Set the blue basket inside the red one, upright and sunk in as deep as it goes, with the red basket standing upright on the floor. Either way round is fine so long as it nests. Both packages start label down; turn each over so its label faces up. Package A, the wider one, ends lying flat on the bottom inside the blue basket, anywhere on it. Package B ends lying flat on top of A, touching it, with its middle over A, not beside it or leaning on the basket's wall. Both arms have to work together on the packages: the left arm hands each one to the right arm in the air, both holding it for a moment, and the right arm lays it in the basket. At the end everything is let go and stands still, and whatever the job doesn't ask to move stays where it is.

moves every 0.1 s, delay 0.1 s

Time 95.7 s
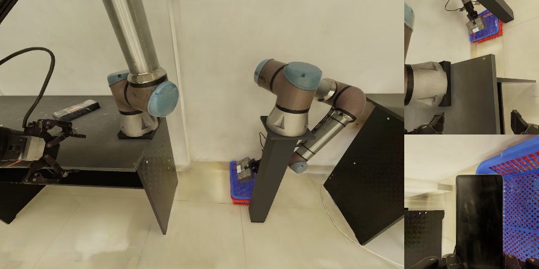C536 R569729442423563507563578494046 L407579333523574563486567427087

L418509511488540511500
L408509520488544513500
L401508530488547515500
L396507543489550516500
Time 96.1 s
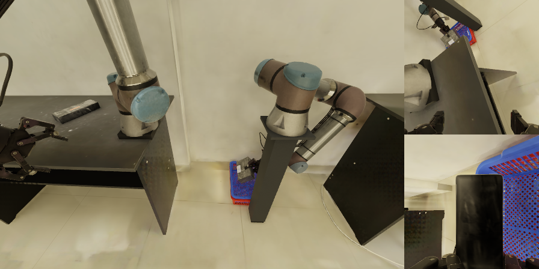C536 R569729442423563507563578494046 L387582336534582545455557431087

L393505556490552518500
L394503570491553519500
L419501559493541515500
L423500569494541515500
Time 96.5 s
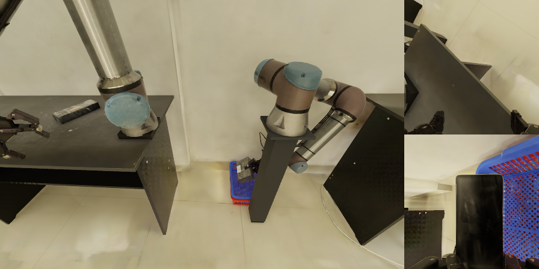C536 R569729442423563507563578494046 L361583349536590523422543453087

L427498580495542516500
L427496596496545518500
L430494610497548519500
L448495589499537515500
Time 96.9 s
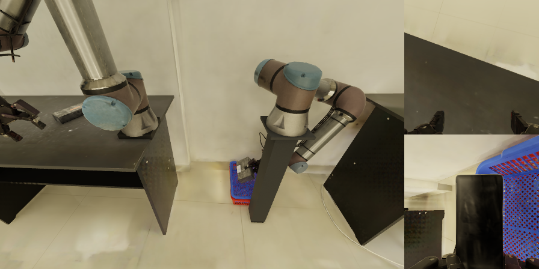C536 R569729442423563507563578494046 L343582368529596507406529483087

L456494595500537515500
L464493599501536514500
L470491607501537515500
L477490611502538515500
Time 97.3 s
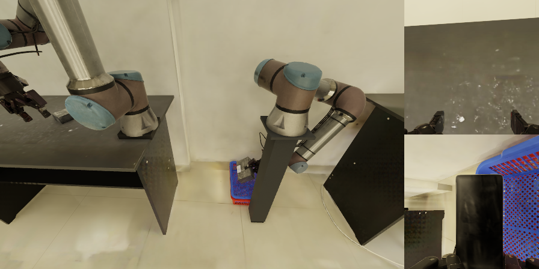C536 R569729442423563507563578494046 L332581395516599499403516517087

L485489608503536514500
L492490600503532513500
L498491587503528511500
L501492570503522509500
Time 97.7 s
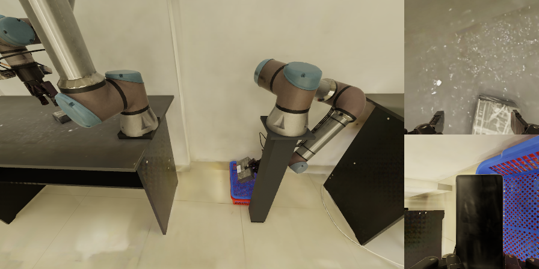C536 R569729442423563507563578494046 L329578417505600499409506541087

L503494551502516506500
L502496532501510504500
L501498518501505502500
L500499509
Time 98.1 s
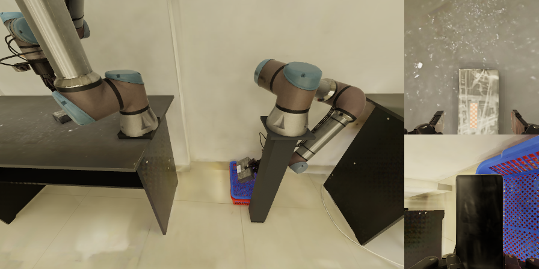C536 R569729442423563507563578494046 L329577429500600500415500553087

L500500504
hold
hold
hold
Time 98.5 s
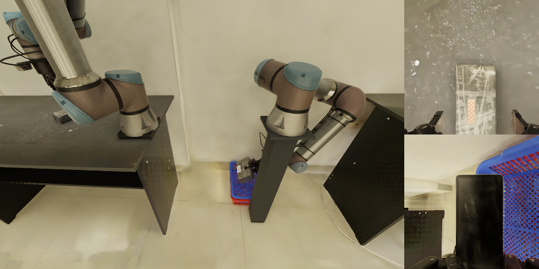C536 R569729442423563507563578494046 L329577430500600500415500553087

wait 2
R499506500 L500506500
R497512500 L500512500
R496518500 L500517500
R495521501 L501521500
R495523501 L501523500499501500500
R495524501 L501524501
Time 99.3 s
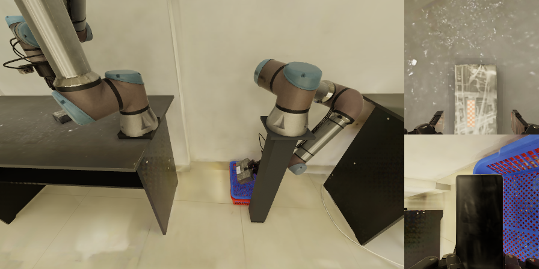C536 R568733442423563507563578494046 L329581430500600500415500553087

R495524501 L501525501
R495524501 L501525501
R496519501 L501520501
R496520500 L501520500
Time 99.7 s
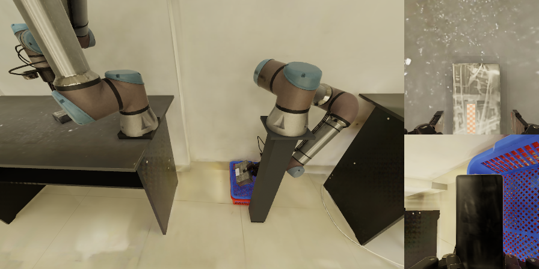C536 R567739443423563507563578494046 L330587430500600500416500554087

R496520500 L500520500
R496522500 L500522500
R496523501 L500523500
R496524501 L500524500
